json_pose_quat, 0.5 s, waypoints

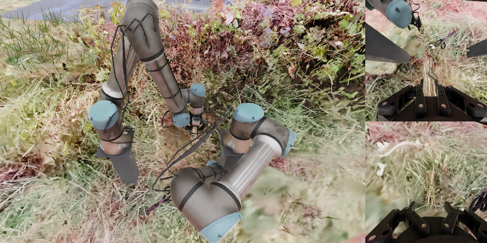R -233 -183 309, 15 14 -98, 33 93 18, 87. L 142 -103 574, -12 1 -99, 9 100 0, 34. Camera -554 -6 1437, 68 -3 -74, -2 -100 1
{"right": {"position": [-0.233, -0.183, 0.309], "rotation": [0.063, 0.171, 0.980, 0.081], "gripper": 0.087}, "left": {"position": [0.142, -0.103, 0.574], "rotation": [0.058, -0.044, -0.997, -0.004], "gripper": 0.034}}

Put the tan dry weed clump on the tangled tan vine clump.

{"right": {"position": [-0.233, -0.184, 0.309]}, "left": {"position": [0.124, -0.047, 0.380], "rotation": [0.094, -0.044, -0.995, -0.006], "gripper": 0.000}}
